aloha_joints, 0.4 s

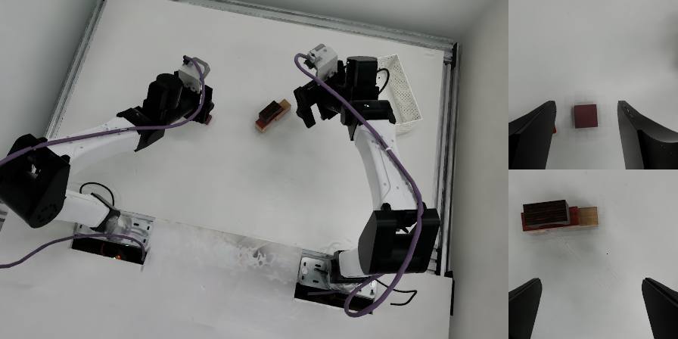R joints 12 92 73 -29 -25 -25, 393 -149 179, 47 55 -69, 75 -66 -1, 86. L joints -25 86 43 10 -2 -5, 371 140 109, 77 -31 -56, -33 -94 7, 51. Camera -31 -84 998, 26 5 -96, 21 -98 0
[-0.428, 1.499, 0.744, 0.178, -0.043, -0.096, 0.59, 0.207, 1.613, 1.281, -0.503, -0.439, -0.441, 1.00]

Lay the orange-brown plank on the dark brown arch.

[-0.273, 1.576, 0.939, -0.172, 0.004, -0.047, 0.60, 0.019, 1.559, 1.275, -0.455, -0.604, -0.484, 1.00]
